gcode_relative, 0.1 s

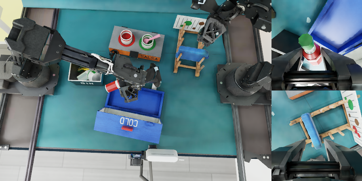R 131 -239 204, 13 22 -97, 87 -50 0, 39. L -47 72 97, 19 36 -91, -91 -29 -30, 35. Camera -277 6 836, 27 0 -96, 4 -100 1

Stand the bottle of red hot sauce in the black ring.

T1 G91 G1 X0.2 Y0.1 Z0.3 A0.0 B0.0 C0.0 S39.6
T2 G91 G1 X11.1 Y3.1 Z3.3 A-3.2 B-4.7 C5.4 S19.8
